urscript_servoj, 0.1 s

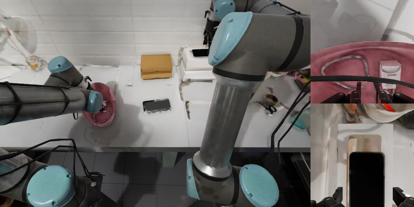R joints 80 -61 73 -101 -90 -103, 702 -292 193, -1 0 -100, -100 -6 1, 88. L joints 76 -89 138 -147 -102 54, 405 277 57, 9 -24 -97, 94 35 -1, 24. Camera -109 1 755, 61 0 -79, -1 -100 0
servoj([1.3964, -1.0608, 1.2666, -1.7700, -1.5720, -1.7984]) # right
rq_move(0) # right
servoj([1.3191, -1.5612, 2.4121, -2.5666, -1.7887, 0.9425]) # left
rq_move(185) # left

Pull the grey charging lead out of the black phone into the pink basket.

servoj([1.3965, -1.0722, 1.2325, -1.7291, -1.5720, -1.8001]) # right
servoj([1.3198, -1.6163, 2.3838, -2.4861, -1.7888, 0.9432]) # left
